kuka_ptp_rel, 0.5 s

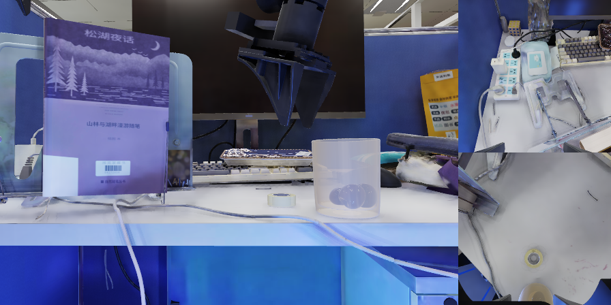R joints 29 113 99 -56 -6 -15, 362 -91 123, 25 26 -93, 72 -70 0, 53. L joints 1 74 84 -52 0 0, 330 306 271, 75 1 -67, 1 -100 0, 74. Camera -40 -5 73, 100 2 1, 2 -100 -1

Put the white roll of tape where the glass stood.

R: PTP_REL {A1 -0.08, A2 0.03, A3 0.22, A4 -0.21, A5 -0.10, A6 -0.04}
R: GRIP(52.6)
L: GRIP(73.8)
